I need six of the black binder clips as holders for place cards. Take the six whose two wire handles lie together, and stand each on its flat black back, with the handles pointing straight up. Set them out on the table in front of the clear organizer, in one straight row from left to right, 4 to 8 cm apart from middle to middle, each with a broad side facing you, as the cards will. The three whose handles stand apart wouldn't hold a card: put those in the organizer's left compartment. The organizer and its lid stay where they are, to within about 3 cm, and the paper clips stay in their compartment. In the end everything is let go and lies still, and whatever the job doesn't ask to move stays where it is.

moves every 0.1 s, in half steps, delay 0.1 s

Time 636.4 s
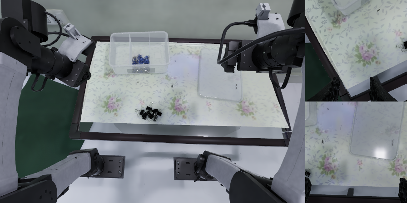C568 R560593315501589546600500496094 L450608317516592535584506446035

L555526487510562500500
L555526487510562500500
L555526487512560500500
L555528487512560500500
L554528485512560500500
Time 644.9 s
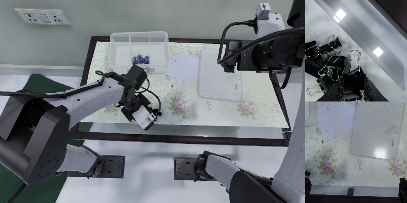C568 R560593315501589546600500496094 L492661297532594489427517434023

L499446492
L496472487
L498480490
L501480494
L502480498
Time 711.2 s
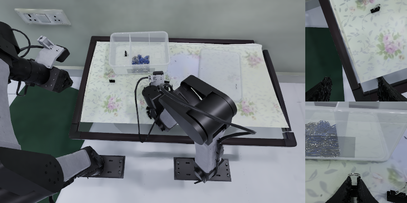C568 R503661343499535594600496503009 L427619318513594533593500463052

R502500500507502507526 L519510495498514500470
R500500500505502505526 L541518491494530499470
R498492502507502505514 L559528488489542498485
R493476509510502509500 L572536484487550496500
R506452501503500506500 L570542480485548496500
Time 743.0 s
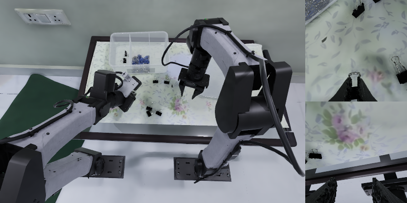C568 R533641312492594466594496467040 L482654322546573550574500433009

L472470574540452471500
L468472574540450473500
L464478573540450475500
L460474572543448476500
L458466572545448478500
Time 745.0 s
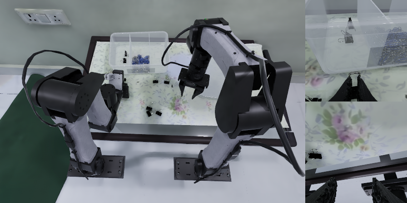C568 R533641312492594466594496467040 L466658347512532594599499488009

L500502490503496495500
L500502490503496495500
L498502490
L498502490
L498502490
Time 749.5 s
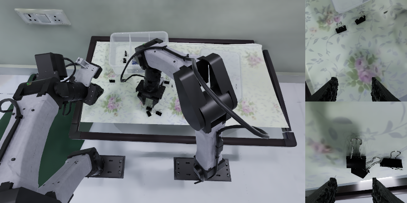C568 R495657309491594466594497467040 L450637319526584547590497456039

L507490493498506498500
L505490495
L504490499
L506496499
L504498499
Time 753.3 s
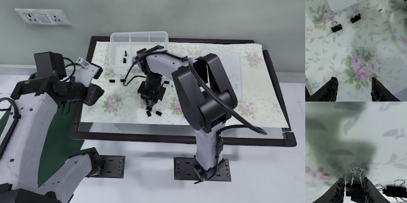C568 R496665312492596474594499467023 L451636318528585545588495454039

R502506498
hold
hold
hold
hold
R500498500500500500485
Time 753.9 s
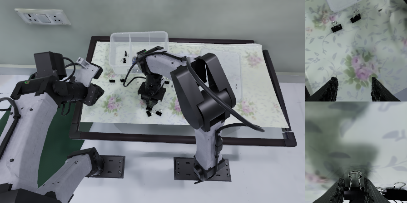C568 R497666312492596473594498467023 L451636318528585545588495454039

R498498500500500500485
R498498500500500500494
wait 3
R499484506
R500468514
R500442514
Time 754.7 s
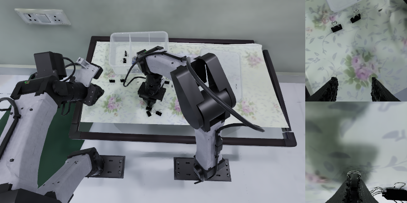C568 R497666312492596473594498467009 L451636318528585545588495454039

R501420508
R505436495
R508452488
R508464486
R505466493
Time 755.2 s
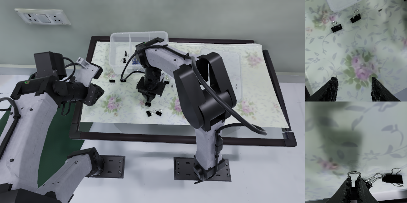C568 R496659315492596473594498466009 L451636318528585545588495454039

R504468497
R502468498
R502470500
R500474502
R501482504
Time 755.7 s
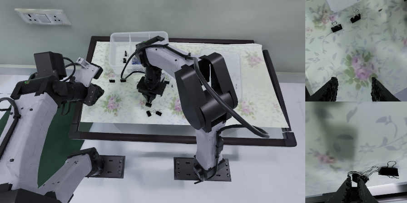C568 R497657313493596472594497466009 L451636318528585545588495454039

R500494502
hold
R500504500
R500504500
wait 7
R498504511515498495500 L477486498491494508500
R496502523531496491500 L453472496482488515500
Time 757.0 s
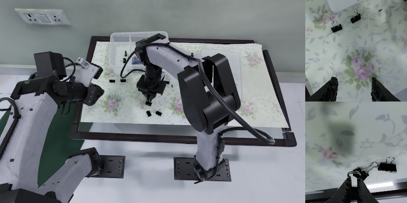C568 R497655314492596473594498467009 L451636318528585545588496454039

R494502534544496486500 L433462489471482521500
R487496541555496487500 L424470472461480523500
R484498549559496488500 L448494458464486516500
R485500555561498488500 L474514452469492509500
R484500560563500489500 L492524451474498504500
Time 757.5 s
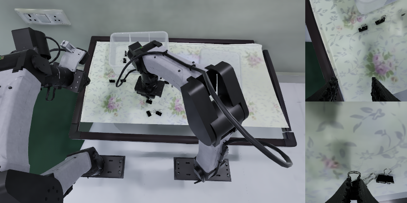C568 R497655317502600496596496472009 L440626323515590542593502463039

R482496562563500489500 L495520460480500503500
R482492564565500491500 L497516468484500503500
R481488568568500493500 L495514472486500502500
R481486568570498494500 L496512476488500502500
R479482568570498496500 L497508482492500501500
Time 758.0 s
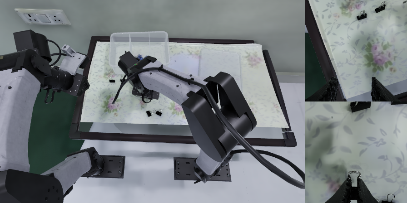C568 R496657322512596527597494477009 L439628319513593536593501464039

R476478571573498498500 L500506490
R474472573573498498500 L501504496
R472470572573496498500
R472466572575494499500
R473462569575494499500
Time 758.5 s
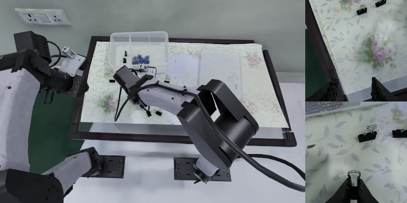C568 R495658329517581557598494480009 L439628318513593534593501463039

R471460568575494501500
R469456568575494501500
R468460564575494501500
R472468560573496500500
R473470555573496500500
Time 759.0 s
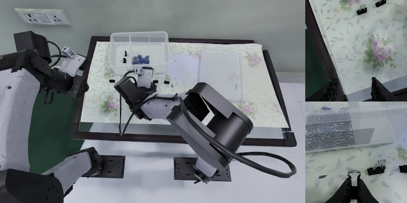C568 R494657338515554583599495485009 L439628318513593534593501463039

R477478543558498504500
R479482530542500511500
R481486517531502513500
R486496511522502512500
R490506504516502509500
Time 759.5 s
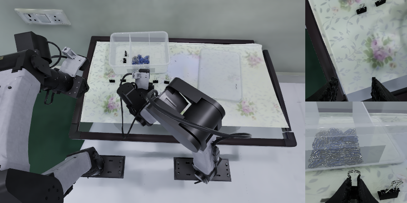C568 R491658344514535593599496487009 L439629317513594533593500463039

R492510501514502508500
R494512501512502508500
R494516499512500508500
R494516499510500509500
R494510499509500507500
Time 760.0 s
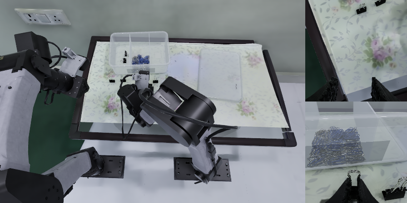C568 R491661344514533593599497486009 L439629317513594533593500463039

R494504499509500507500
R494500499509500507500
R495500497509500507500
R495502497509500507500
R495504497507502507500
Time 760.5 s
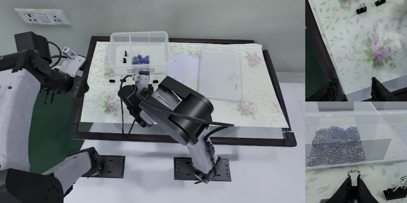C568 R491661344513532594599497487009 L439629317513594533593500463039

R496500499507502507500
R496500499505500505500
hold
hold
hold
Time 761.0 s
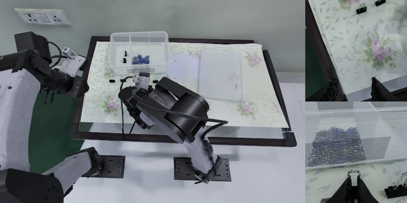C568 R491662344514529595599500486009 L439629317513594533593500463039

hold
hold
hold
R500500500500500500529
R498500500500500500529
R498500500500500502516
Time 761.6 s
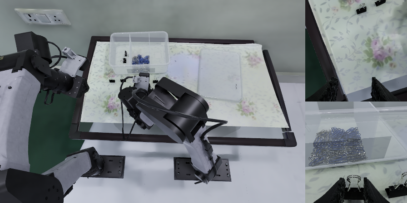C568 R490662344513529595599500486030 L439629317513594533593500463039

hold
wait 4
R500468500494496501500
R500440500486492500500
R500428500484492501500
R515424493476486502500 L527512493490510504500
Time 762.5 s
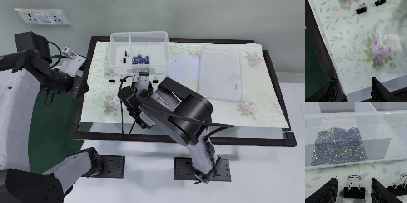C568 R490658343512531594599500488038 L439629317513594533593500463039

R538444485463482498500 L553526487479520510500
R542470485462484494500 L553528487479518510500
R554480471464484494500 L544534484476514512500
R562490459464482492500 L534534484474510517500
R575484453466482492500 L537536481473512519500
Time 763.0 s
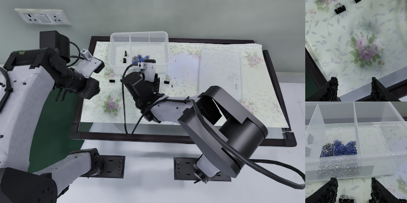C568 R496646342505543590600502494038 L449632316514596524587500451039

R559480466475486494500 L528528485478508516500
R553478465477484494500 L524524488483506517500
R558484460474482492500 L529522489483508519500
R575476453472482491500 L540528487479514520500
R556476460477484494500 L527520491483508517500
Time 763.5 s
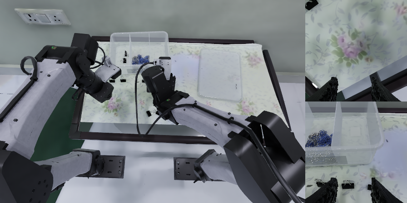C568 R509640337502554584600501497038 L459638312509599510581499441039

R551478457477480494500 L524516496485508519500
R555484454472480493500 L528512497487510520500
R569470452472480493500 L542518497484514523500
R548468459479482495500 L528514497487510518500
R540460461481478497500 L526514496487508520500
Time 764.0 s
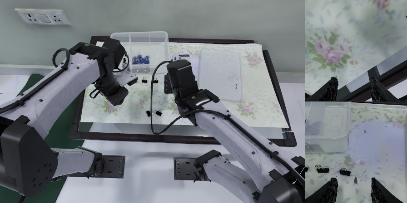C568 R522636332501563578600498500038 L467643310502600499574498433039

R544456460481478497500 L530512495488510522500
R560446457480478499500 L541518493486516525500
R541448465486480500500 L529514493488512522500
R536450459484476501500 L523514494488510524500
R539456453482474499500 L527514493488512526500
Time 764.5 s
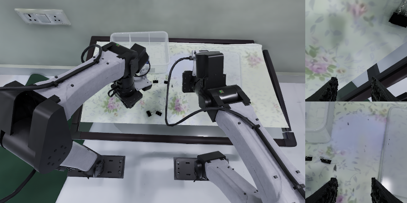C568 R536630327500572570600497504038 L477648308492599490566498425039

R554448450480476499500 L537520492486516527500
R535450455486478500500 L525516490488512524500
R530456452484474501500 L523514490488512526500
R538464447480472501500 L525512492489514528500
R552462447480474501500 L535518490487518531500
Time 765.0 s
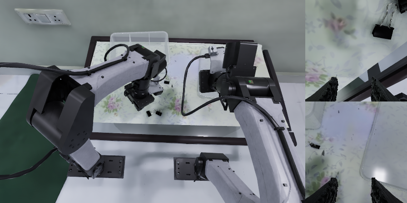C568 R547624323498579562600496509038 L485652306482597485560498420039

R535470454482476503500 L522516488488514526500
R517482455480472503500 L512512488490512526500
R511486456483474505500 L505506491492510526500
R514486461485476505500 L507504493492510526500
R510484464489480504500 L505506491492510524500
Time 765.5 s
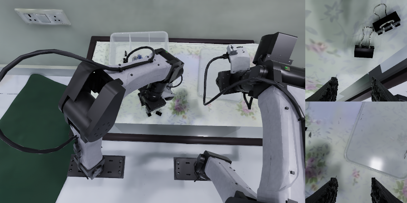C568 R561621317497586551599495515038 L494656305472594482551499414039

R503482469491480506500 L498504490492508524500
R498482474493482507500 L492502491494506521500
R496480476495486507500 L493500493495506521500
R494480479495486507500 L491500493495506521500
R494480479495488507500 L493500495495506521500
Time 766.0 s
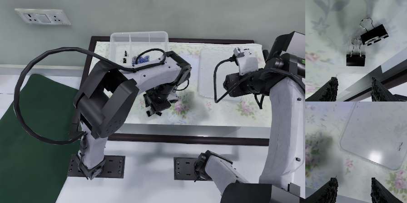C568 R566622314495589545598495520038 L498658304467592481547499412039

R496480478497488507500 L493502495494506521500
R492482479497490509500 L489500494495506519500
R487480482499490508500 L485498494495504517500
R482478487501492508500 L481496495497504517500
R480478489502492510500 L481496495497504517500
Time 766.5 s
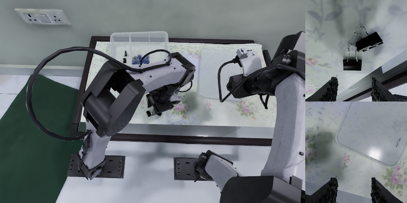C568 R568622312495591542597495523038 L499659303464591481545499411039

R480478489502492510500 L481496495497504517500
R480478489502492510500 L481496495497504517500
R482484489501494508500 L485498496496502515500
R486492490501496506500 L489498498498502511500
R491494493 L494498499
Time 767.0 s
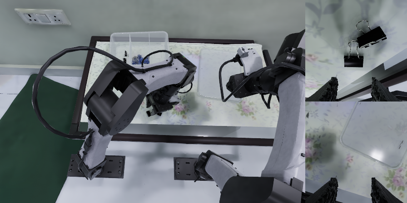C568 R567620312492590542597497525038 L498659303460589480544500410039

R497494496 L496498499
R500494498
R502494500
R502494500
hold
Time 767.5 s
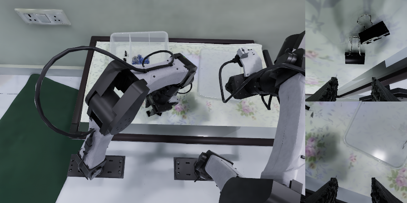C568 R566619311490590542596499526038 L497658303457588480544501410039

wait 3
L500514500
L500524500502498498500
L498530500
L498532500
L500528502
L503522504
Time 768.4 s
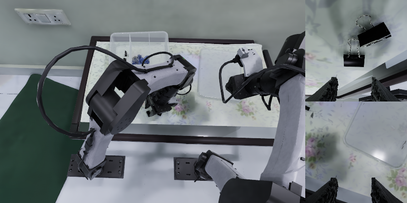C568 R566619311490590543596498526038 L496660302456587480544501410039

L503518504503500495500
L503518504
L503514504
L503508504
L503510504
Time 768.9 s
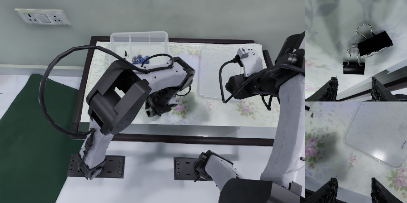C568 R566619311490590543596498526038 L496662302457588480544501410039

L500512502
L500516500
L498520500
L498520500
L500514500
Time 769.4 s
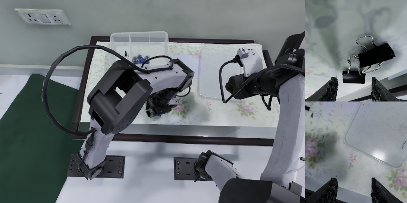C568 R566619311490590543596498526038 L497665303458589481544502410039

L500508500
hold
hold
hold
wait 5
L498498498498500500478
